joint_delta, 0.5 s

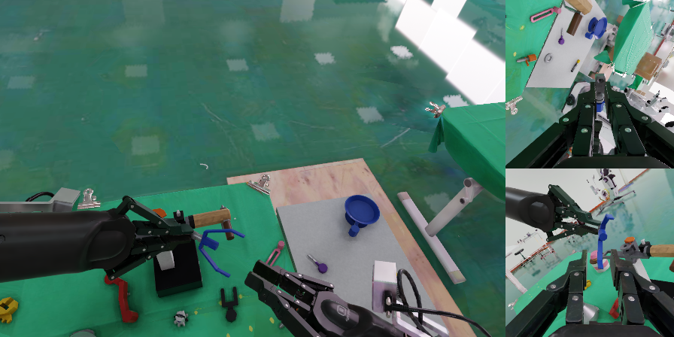R joints 19 -39 -35 64 4 -66 -29, 385 -124 326, 66 75 5, 66 -56 -50, 25. L joints -119 50 132 -78 -12 34 -88, 467 -23 331, 24 -81 -53, 48 -38 79, 10. Camera 220 -48 763, 63 -19 -75, -20 -98 7

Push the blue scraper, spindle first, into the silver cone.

R499509485529515532548499 L485505507493519519511490
